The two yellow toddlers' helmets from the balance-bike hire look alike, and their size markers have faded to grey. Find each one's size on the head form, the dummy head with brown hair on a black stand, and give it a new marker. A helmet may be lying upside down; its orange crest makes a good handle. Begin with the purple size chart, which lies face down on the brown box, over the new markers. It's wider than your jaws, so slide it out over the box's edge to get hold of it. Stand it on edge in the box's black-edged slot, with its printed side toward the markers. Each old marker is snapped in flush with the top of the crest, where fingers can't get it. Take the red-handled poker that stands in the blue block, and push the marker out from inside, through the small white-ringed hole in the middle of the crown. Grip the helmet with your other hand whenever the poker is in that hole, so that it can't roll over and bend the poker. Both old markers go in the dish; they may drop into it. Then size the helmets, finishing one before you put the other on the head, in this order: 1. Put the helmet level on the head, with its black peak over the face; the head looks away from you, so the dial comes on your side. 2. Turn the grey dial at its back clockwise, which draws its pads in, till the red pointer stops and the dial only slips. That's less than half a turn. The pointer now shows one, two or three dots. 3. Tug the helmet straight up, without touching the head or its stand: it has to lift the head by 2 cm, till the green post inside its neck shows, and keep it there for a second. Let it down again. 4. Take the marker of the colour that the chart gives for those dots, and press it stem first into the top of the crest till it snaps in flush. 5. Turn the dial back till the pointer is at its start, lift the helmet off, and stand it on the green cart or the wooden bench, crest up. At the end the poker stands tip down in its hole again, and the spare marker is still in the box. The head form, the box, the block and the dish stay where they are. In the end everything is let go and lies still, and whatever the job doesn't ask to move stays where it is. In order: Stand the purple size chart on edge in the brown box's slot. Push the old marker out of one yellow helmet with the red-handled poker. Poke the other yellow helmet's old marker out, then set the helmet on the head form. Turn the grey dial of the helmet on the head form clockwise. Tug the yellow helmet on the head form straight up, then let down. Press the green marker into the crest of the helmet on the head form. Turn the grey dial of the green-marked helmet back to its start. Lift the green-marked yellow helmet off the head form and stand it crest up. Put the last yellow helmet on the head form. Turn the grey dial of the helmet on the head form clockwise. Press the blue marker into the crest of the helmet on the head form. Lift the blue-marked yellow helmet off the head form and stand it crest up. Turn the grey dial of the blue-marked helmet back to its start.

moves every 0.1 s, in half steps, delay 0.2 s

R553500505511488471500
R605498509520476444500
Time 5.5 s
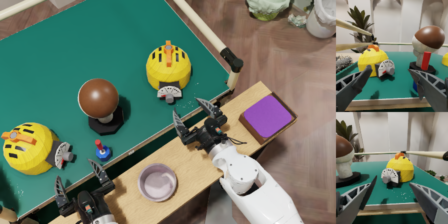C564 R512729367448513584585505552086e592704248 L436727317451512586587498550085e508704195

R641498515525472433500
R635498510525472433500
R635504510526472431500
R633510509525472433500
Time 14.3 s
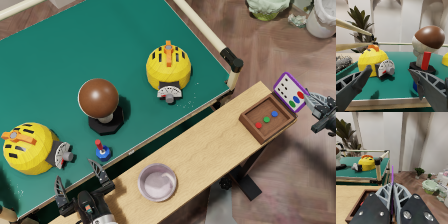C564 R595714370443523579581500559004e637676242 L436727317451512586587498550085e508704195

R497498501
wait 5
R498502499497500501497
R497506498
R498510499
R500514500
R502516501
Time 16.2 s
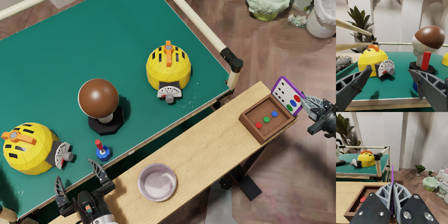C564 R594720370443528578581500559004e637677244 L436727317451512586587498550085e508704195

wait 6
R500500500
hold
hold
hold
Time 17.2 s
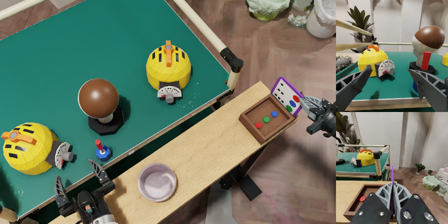C564 R594721370444529577581500559004e637677245 L436727317451512586587498550085e507704195

R500500500500500500519 L461480509514512473500
R500500500500500500519 L420460519530524448500
R504472493500500500514 L386442517532520449500
R509446485 L394448519526516450500
R483448478501496498500 L414454522509502463489
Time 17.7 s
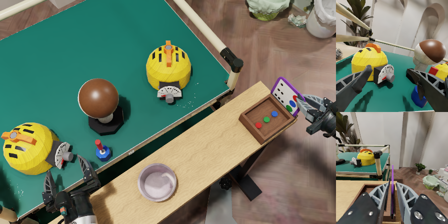C564 R594720370444530577581501559020e637676244 L428722320464511593588470537085e500705198

R453464473500492496500 L425460522494490475489
R411480469499488494500 L452464529475474491475
R387494466496486495500 L463468529459462505480
R372498463496482495505 L487462537453458511478
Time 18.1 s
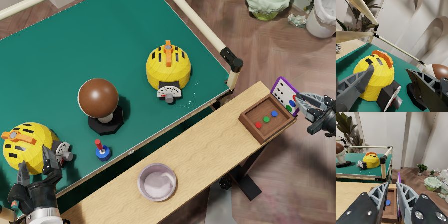C564 R585712365441532574578499563021e638673241 L409716324462523589575451545067e491706212

R371496465498482496505 L487466537449454513487
R370494467498482496505 L491464541449456513493
R368496466498482496500 L489468540447456514500
R368492466498482496500 L497478531470476507500
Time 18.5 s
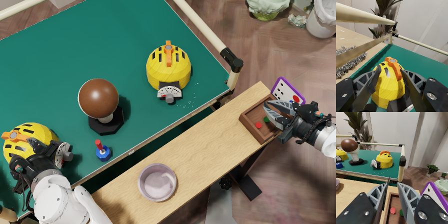C564 R563713358435537566571499571026e638675244 L405712327436545562559477578045e494704227

R369494464498482496500 L509488524494496501500
R368492466498482496500
R368492466498482496500 Le482504491
R367490467499480497505 Le479504489
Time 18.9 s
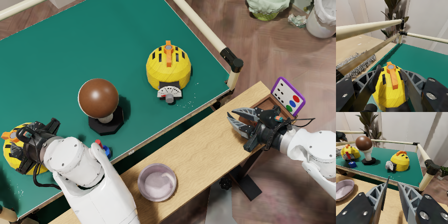C564 R538713351429542557562498579028e636681254 L404709332426551543547495588045e495698242

R369492468499480497505
R371494469498482496505
R369492468498484496500
R369490468498482496500
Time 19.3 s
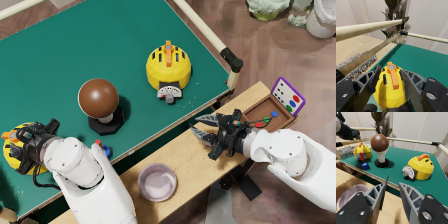C564 R512714344424546546551498586033e626690268 L404709332425551543547495588045e493698241

R369492468498482496500
R369494468498484496500 Le481502493
R368494466498484496500 Le481502493
R381494471498484496500e404506556
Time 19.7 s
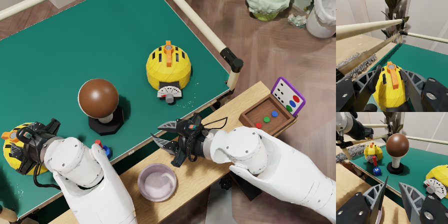C564 R487714337421551535540499592034e608699280 L404709332426551543547495588045e492698241

R393494476498486496500e412496554
R426496487499490497500
R450494490500494500500
R478498498
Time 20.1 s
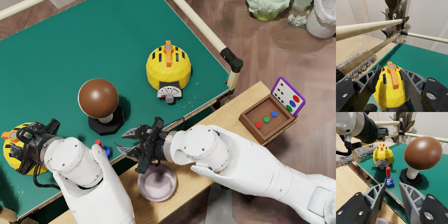C564 R465714331420554525530500595034e590701289 L404709332425551543547495588045e491699240

R491498499
hold
hold
hold
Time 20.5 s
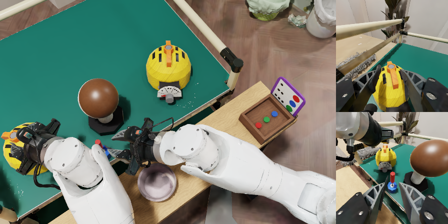C564 R460713329419554523528500596034e586701291 L404709332425551543547495588045e490699240

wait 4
R482510506 L485516509
R466520509 L472530518498500499500
R463524507 L468534518
R468522506 L469528516
R474518505e481490519 L472524515
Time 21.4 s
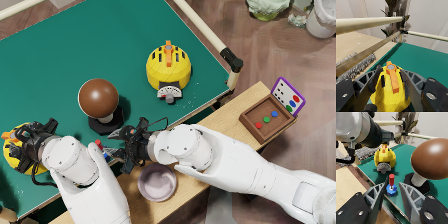C564 R456716331419554524529500596034e583701292 L401713334426552542547495588045e488698241

R478516505e486490519 L474522515
R490510505501498498466 L485510509501500498460
R497506501499498497466 L494504501499500497460
R499502497498498499479 L500500500500500500470
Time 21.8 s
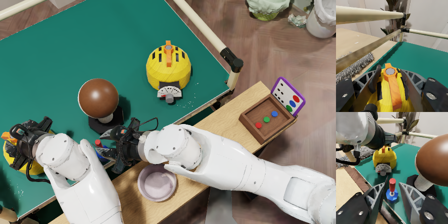C564 R451719333419554524528500596021e579699294 L395718337426552542547495588031e484696243

R501502498500500500487 L500500500500500500470
R501502498500500500487 L500500500500500500470
R501502498500500500487
R501488498 L500484500
R501476498 L500468500
R499466502 L499454502
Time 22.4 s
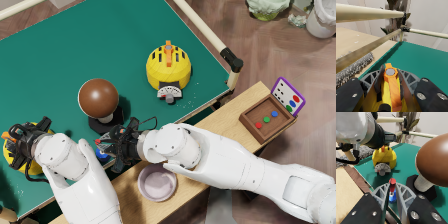C564 R451719332420555524528500596014e578699295 L396718337426553542547496588031e483695244

R496462502 L497446505
R493464503 L498464503
R493464503e493488519 L498482503
R490468505e490486524 L501494503
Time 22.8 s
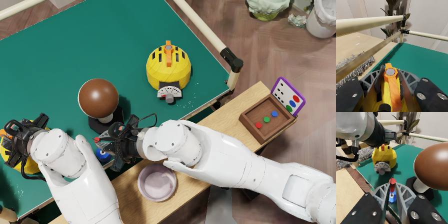C564 R451714332420555523528500596014e577699296 L395711337426553542547496588031e483695245

R486470508 L501494503
R490484505 L501494503
R493492503 L499494502
L499494502
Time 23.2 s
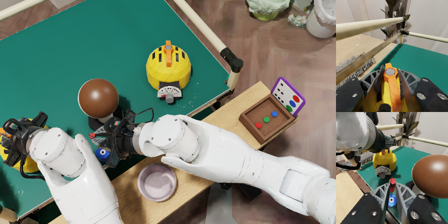C564 R449708333419554523528500596014e576697299 L395710337426553542547496588031e483695245

L500496500
hold
hold
hold
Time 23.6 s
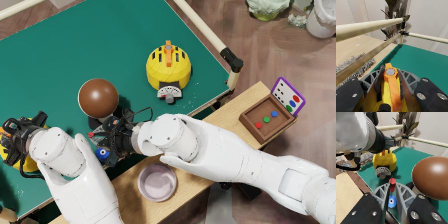C564 R449708333419554524528500596014e575697299 L395710337426552542547495588031e483695244

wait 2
R518474502498498503490 L547486477509528496490
R536448503497498508490 L591470455519556493490
R570452508498500518490 L605466433521562492490
R597474503495498523490 L604466430521562489490
R612492506494498522490e644486488 L602474438519558481490
